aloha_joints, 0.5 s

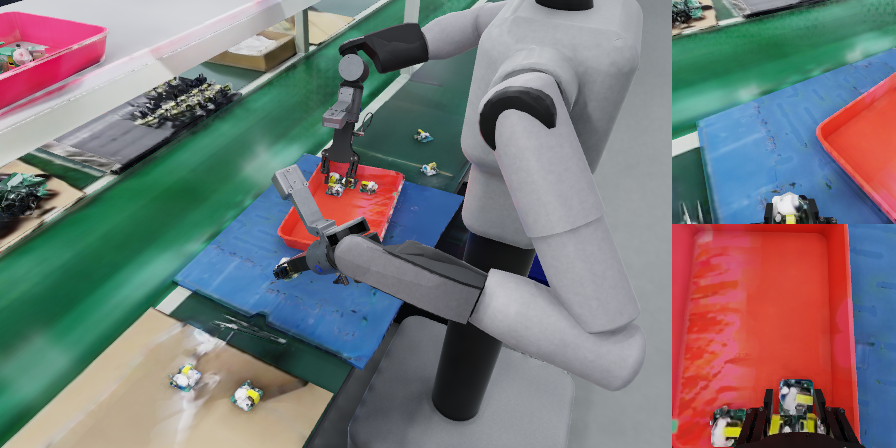R joints 60 45 -80 -88 19 21 60, 396 -75 47, -9 49 -87, 99 17 0, 42. L joints 39 19 -17 -132 -2 44 -36, 327 250 77, 66 -30 -69, -41 -91 0, 36. Camera -49 784 715, 36 -68 -64, -89 -46 0
[0.679, 0.324, -0.305, -2.313, -0.034, 0.775, -0.630, 0.52, 1.040, 0.781, -1.399, -1.534, 0.336, 0.368, 1.050, 0.59]

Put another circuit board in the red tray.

[0.542, 0.494, -0.148, -2.313, -0.006, 0.880, -0.719, 0.37, 1.056, 0.910, -1.357, -1.650, 0.393, 0.405, 1.060, 1.00]
